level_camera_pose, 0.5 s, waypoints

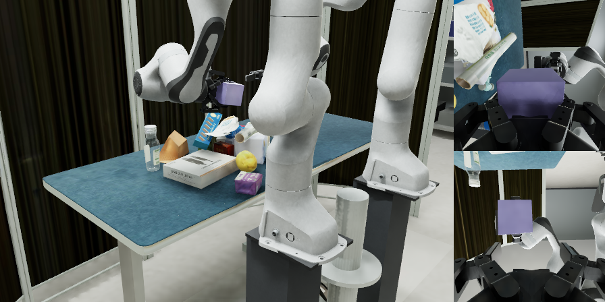R 102 261 1433, -71 5 -71, 71 -2 -71, 85. L 1 294 1379, 76 21 61, 17 -98 13, 65. Camera 564, 0 34 94, 100 0 0
R526565608429505429571498429085 L500574595576521561517402513065

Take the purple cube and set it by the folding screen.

R521569609429501429571500429085 L507569596572502569502400501065
